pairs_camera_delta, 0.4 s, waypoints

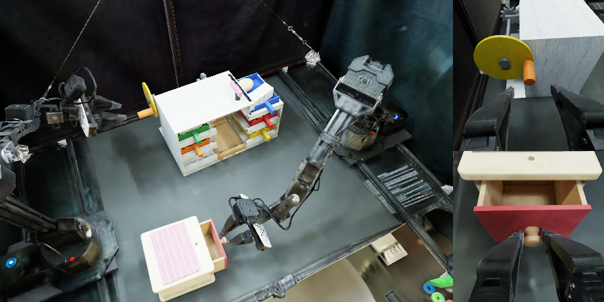R -5 236 849, -81 55 22, -36 -75 55, 19. L -307 -113 920, 82 -15 55, 47 71 -52, 45. Camera 889, 0 -59 -80

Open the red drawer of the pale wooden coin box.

R: position x=+50 y=-11 z=+19 rotation rx=+0.8 ry=+0.7 rz=-0.5 grip=-7 | L: position x=-1 y=+0 z=+0 rotation rx=+0.0 ry=+0.0 rz=-0.1 grip=+1
